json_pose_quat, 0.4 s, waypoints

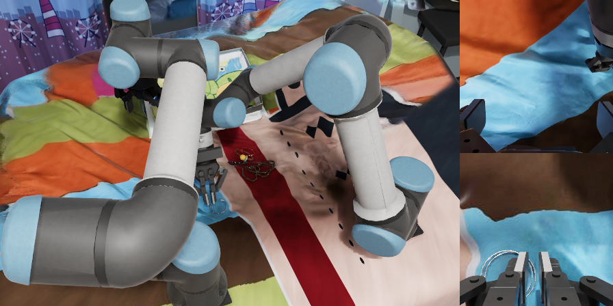R 231 167 46, -57 5 -82, 8 100 0, 10. L 334 284 325, 1 1 -100, -64 -77 -2, 85. Camera -489 377 1104, 61 -23 -76, -35 -94 0
{"right": {"position": [0.231, 0.167, 0.046], "rotation": [0.301, -0.040, -0.953, -0.013], "gripper": 0.010}, "left": {"position": [0.334, 0.284, 0.325], "rotation": [0.008, -0.940, 0.341, -0.002], "gripper": 0.085}}

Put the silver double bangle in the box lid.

{"right": {"position": [0.229, 0.167, 0.019], "rotation": [0.303, -0.041, -0.952, -0.011]}}
